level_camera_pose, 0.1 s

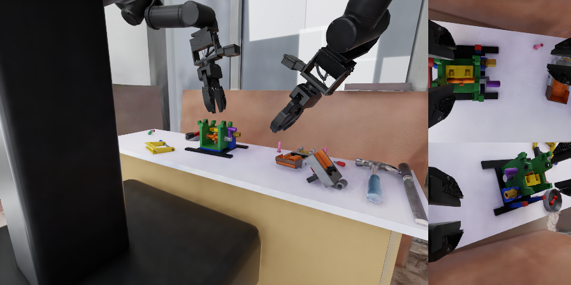R 214 135 728, -42 79 45, 74 1 68, 24. L 12 85 816, 20 97 -13, -51 -1 -86, 40. Camera 231, 0 25 97, 100 0 0
R554534432458579545574501568024 L503521454520597487449499414040

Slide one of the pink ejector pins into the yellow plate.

R557534434461582542574500568025 L503521454520597487449499414041
